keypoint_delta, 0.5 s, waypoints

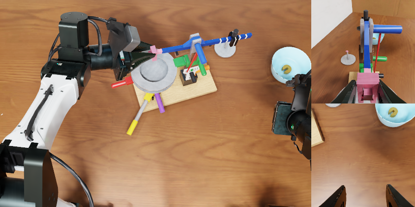R 307 698 229, 5 82 57, 100 1 -9, 38. L -17 653 361, 93 27 26, 27 -1 -96, 20. Camera 898, 0 94 33, 100 0 0

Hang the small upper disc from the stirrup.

R500500500496500500504500500 L499500500507500475493499525
